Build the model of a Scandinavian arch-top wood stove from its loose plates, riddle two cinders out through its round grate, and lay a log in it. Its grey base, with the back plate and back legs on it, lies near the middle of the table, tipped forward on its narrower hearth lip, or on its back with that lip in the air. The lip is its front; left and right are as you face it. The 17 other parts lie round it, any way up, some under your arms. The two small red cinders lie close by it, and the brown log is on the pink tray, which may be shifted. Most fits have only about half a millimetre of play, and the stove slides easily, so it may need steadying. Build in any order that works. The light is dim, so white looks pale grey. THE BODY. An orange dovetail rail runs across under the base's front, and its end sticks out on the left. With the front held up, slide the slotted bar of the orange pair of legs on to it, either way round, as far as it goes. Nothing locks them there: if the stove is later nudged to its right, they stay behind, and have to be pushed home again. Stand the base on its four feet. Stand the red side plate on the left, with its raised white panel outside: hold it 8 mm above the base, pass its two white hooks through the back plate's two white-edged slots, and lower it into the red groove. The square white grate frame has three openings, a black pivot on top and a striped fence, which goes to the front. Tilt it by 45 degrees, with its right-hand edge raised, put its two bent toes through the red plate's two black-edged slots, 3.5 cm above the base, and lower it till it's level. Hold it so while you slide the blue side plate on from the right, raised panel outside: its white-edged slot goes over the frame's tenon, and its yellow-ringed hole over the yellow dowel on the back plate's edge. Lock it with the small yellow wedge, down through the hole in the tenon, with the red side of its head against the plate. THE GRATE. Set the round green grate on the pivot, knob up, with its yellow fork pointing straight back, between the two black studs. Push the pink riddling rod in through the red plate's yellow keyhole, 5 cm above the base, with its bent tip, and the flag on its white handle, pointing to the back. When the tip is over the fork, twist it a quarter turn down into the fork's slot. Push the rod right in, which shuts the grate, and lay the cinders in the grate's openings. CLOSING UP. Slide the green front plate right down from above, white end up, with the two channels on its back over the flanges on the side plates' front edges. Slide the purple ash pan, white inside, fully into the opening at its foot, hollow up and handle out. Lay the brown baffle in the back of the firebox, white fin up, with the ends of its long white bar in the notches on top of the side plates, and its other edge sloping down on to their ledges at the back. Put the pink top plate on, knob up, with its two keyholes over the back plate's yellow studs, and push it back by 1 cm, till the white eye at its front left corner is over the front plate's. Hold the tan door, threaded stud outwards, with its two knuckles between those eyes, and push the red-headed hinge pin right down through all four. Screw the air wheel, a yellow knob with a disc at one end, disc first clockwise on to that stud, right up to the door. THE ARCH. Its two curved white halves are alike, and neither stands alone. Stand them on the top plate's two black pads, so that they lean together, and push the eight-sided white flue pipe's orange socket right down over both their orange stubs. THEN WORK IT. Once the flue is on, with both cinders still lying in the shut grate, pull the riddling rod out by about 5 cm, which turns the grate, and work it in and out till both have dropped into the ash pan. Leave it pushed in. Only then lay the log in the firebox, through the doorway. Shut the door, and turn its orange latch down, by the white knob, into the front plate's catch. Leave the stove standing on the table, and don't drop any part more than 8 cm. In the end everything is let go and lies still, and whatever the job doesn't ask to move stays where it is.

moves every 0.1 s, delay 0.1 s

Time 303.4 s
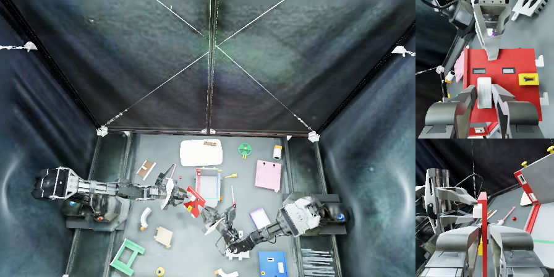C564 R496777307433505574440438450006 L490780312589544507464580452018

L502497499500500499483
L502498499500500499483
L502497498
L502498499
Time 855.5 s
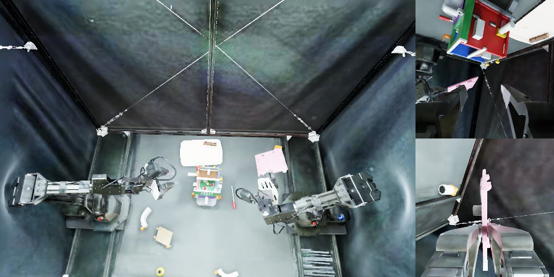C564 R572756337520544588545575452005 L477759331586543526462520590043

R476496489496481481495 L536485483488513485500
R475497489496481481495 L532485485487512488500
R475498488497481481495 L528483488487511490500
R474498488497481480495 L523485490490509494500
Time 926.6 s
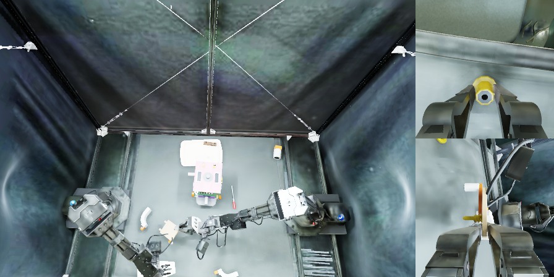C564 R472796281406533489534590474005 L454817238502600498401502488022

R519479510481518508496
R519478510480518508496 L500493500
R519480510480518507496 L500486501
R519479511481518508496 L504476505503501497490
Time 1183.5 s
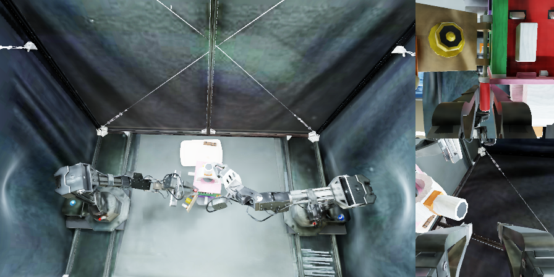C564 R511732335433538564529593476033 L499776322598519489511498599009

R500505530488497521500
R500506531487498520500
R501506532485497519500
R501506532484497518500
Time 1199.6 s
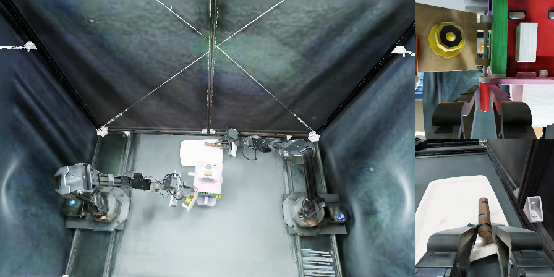C564 R515811391409540510488496401017 L499776322598519489511498599009

R498481505503501503490
R498482505503500503490
R497481506503500503490
R498482505503500503490
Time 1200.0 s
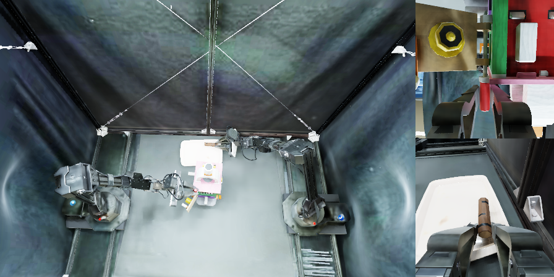C564 R515811391409540510488496401017 L499776322598519489511498599009

R498481506503500503490
R498481506503501503490
R498481506503501503490
R498481506503501503490
R497481506503500503490
R500500500500500500490
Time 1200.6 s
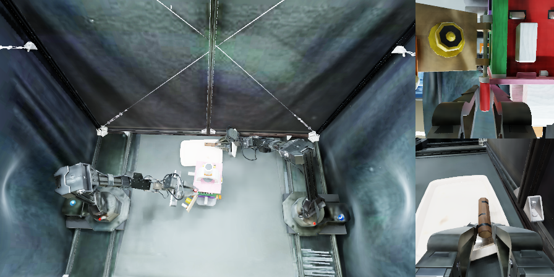C564 R515811391409540509488496401017 L499776322598519489511498599009

hold
R500497501
R499494502
R499493503
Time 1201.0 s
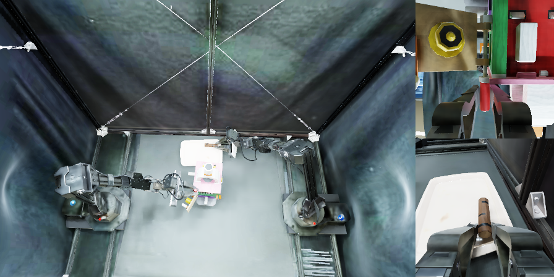C564 R515812390409541509488495401017 L499776322598519489511498599009

R499492503
R499491503
R499488503
R499488503
R499488503
R498488503
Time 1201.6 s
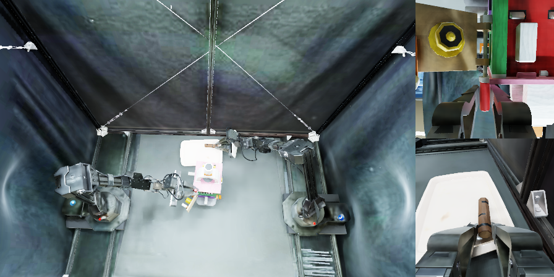C564 R515812390410542509488494401017 L499776322598519489511498599009

R498488503
R499488504
R498487504
R498488503
R499488504
R498488503
R498487504
R498487504
R498488503
R498488503
R498488503
R499488504
R498487504
R499488504
R499488503
R498488503
R498487504
R499488503
R499486504
R498484504
R498484504502500502490
R499486503
R498486504502500502490
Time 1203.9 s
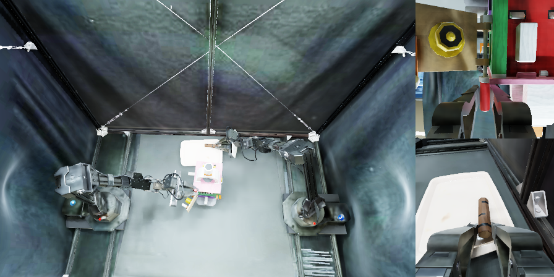C564 R515812390410542508488494401017 L499776322598519489511498599009

R498486504502500502490
R498486505503500502490
R498486505503500502490
R499486504502500502490
R498486505502500502490
R498485505503501503490
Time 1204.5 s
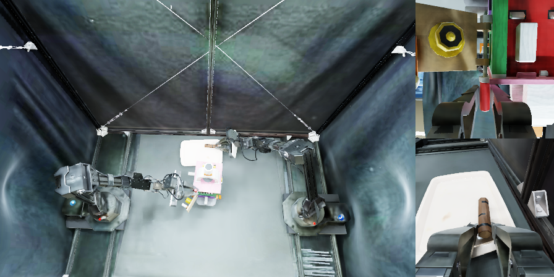C564 R515812389410542508488494401017 L499776322598519489511498599009

R498485505503501503490
R498486505502500502490
R498487504
R498485505503500502490
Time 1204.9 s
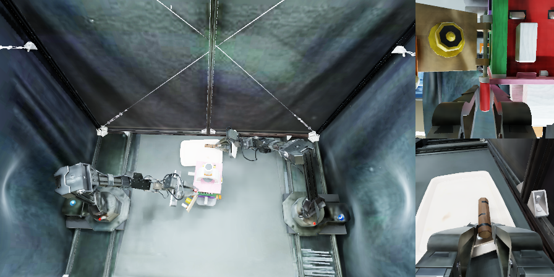C564 R516812390410542508488494401017 L499776322598519489511498599009

R498485506503501503490
R498486506503500503490
R498486505502500502490
R498486505502500502490
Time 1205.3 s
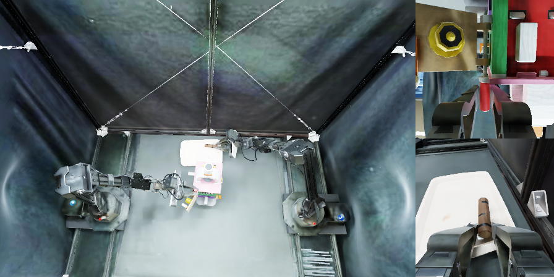C564 R515812389410542508488494401017 L499776322598519489511498599009

R498486505503501502490
R498486506503501502490
R499486506502501502490
R498486505502500503490
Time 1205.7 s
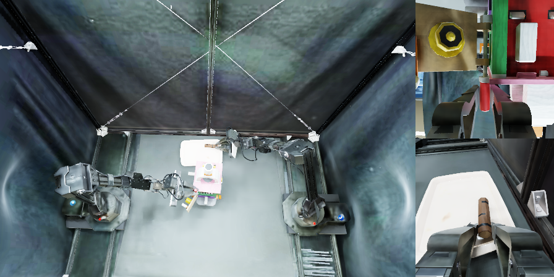C564 R515812390410542509488494401017 L499776322598519489511498599009

R498486505502500503490
R499486505503500502490
R499487506503500502490
R499486506503501502490
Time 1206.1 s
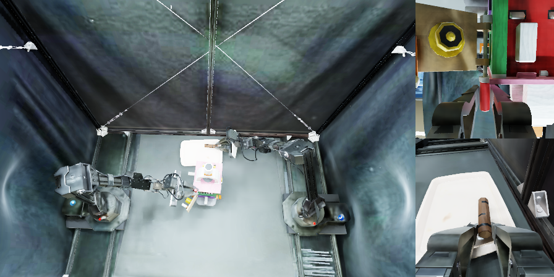C564 R515812389410542508488494401017 L499776322598519489511498599009

R499486506502501502490
R499486506502501502490
R499487505502500502490
R499487505502500502490
R499486506503500502490
R498486506502501503490
R498486506502501503490
R498485506503501503490
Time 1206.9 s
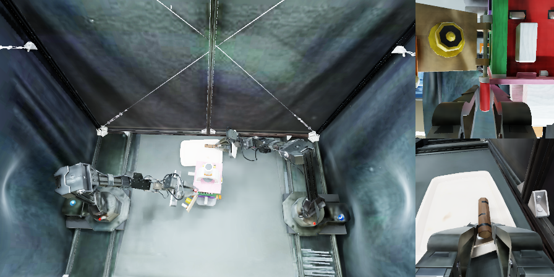C564 R515812390410542508488494401017 L499776322598519489511498599009

R499486505503500502490
R499487505
R499487505502500502490
R499486506502501502490
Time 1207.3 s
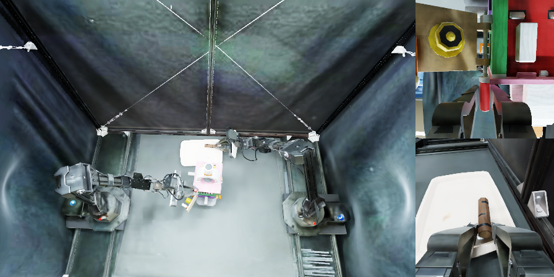C564 R515812390410542508488494401017 L499776322598519489511498599009

R499486506502501502490
R499486506502501502490
R499487505502500502490
R499486505502500502490
R499486506502501503490
R498486506503501503490
R498485506503501503490
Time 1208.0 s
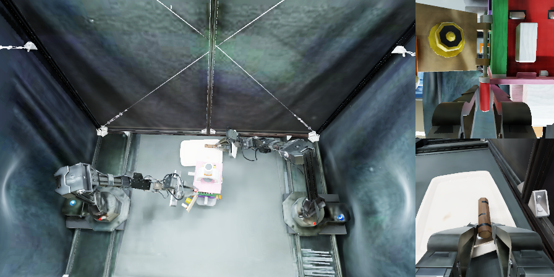C564 R515812390410542508488494401017 L499776322598519489511498599009

R499487505502500502490
R499487505
R499487505
R499486506503501502490
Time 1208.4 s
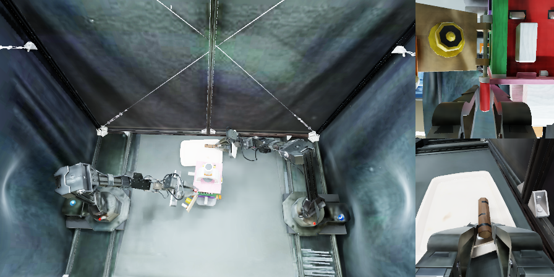C564 R515812389410542508488494401017 L499776322598519489511498599009

R498485506503501503490
R498485506502501503490
R499487505
R499482503502500502490
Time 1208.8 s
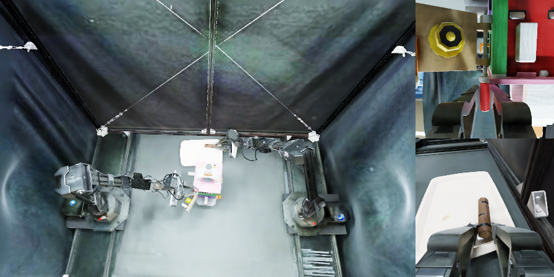C564 R515812390410542509488494401017 L499776322598519489511498599009

R500477503503500502490
R501473502502500502490
R501474502
R501475501
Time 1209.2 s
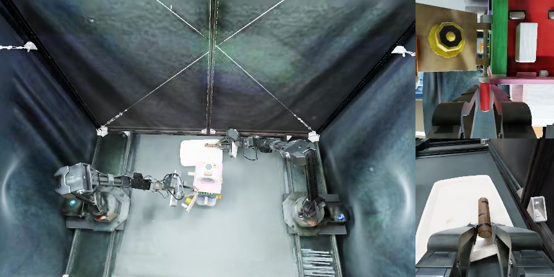C564 R516809389410542508488494401017 L499776322598519489511498599009

R502474502503501502490
R501479503502501502490
R501484503
R500487504
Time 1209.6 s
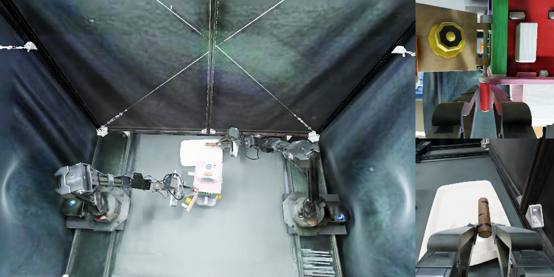C564 R516805388409542508488494401017 L499776322598519489511498599009

R500488504
R500487504502501502490
R500487504502501502490
R500488505502501502490
R499487505502500502490
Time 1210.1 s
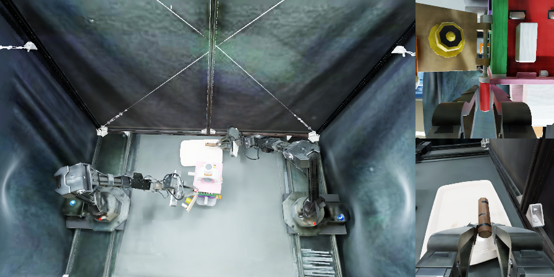C564 R516805388410542508488494401017 L499776322598519489511498599009

R500488504502500502490
R499487505503500502490
R499487505502501502490
R499487506502501502490
R498486505503500503490
R499487505502501502490
R499487505502501502490
R500476505502501502490
R500464504502500502490
R500447505503500502490
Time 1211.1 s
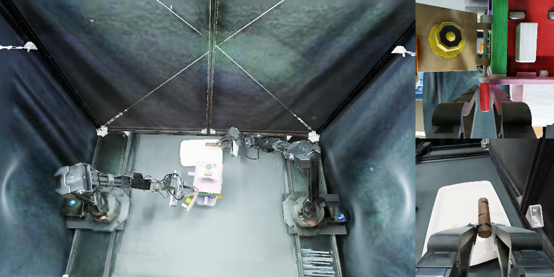C564 R516803388410542508488493401017 L499776322598519489511498599009

R501438505503500502490
R501424506504501502490
R501414507505501502490
R501409507505500502490
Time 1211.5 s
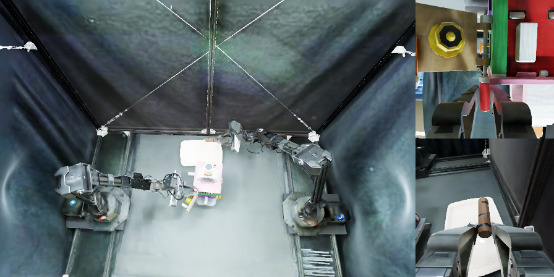C564 R516782387410542508488492401017 L499776322598519489511498599009

R502408506505500502490
R502408505505500502490
R503407505505500502490
R503412500505500502490
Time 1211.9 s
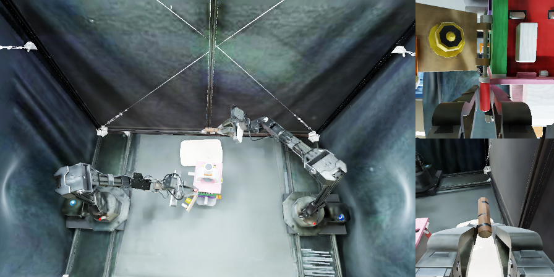C564 R516754387409542507488491401017 L499776322598519489511498599009

R503417494505500502490
R501433483506506505490
R498444474507511508490
R495461462509516511490
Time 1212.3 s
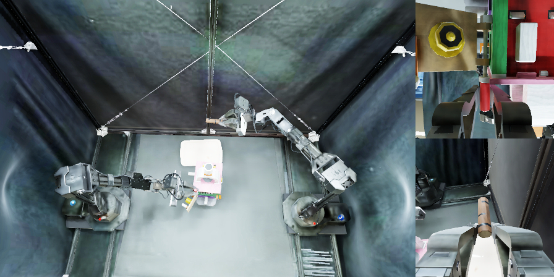C564 R516735384409540512484494401017 L499776322598519489511498599009

R495473457509520513490
R495482450509521514490
R496486445509520514490
R496491442508519512490
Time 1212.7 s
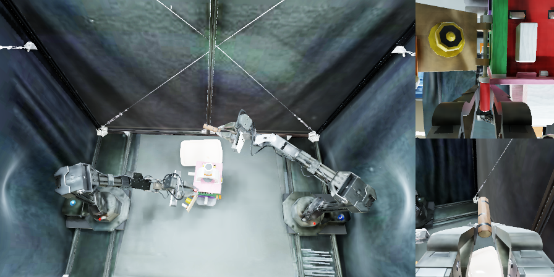C564 R512727365410523538461501408017 L499776322598519489511498599009

R496494441507518511490
R497495441507518508490
R497494441507518506490
R497495441506520503490
